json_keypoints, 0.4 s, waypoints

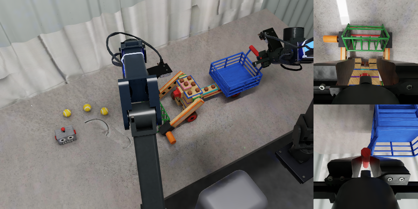R 367 -416 175, 70 -7 -71, 10 100 0, 16. L 429 36 170, -3 -29 -96, 100 -8 0, 41. Camera -169 354 1037, 51 -29 -81, -51 -86 -1
{"right": {"points": [282.0, -407.6, 259.4, 364.8, -434.1, 174.7, 368.4, -398.4, 174.7]}, "left": {"points": [432.1, 70.9, 285.0, 459.2, 34.0, 170.1, 398.8, 38.8, 170.2]}}

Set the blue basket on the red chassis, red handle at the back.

{"right": {"points": [281.9, -408.1, 254.4, 365.5, -426.7, 169.9, 367.5, -406.8, 169.8]}, "left": {"points": [432.2, 70.9, 285.1, 459.8, 33.9, 170.1, 398.3, 38.9, 170.4]}}
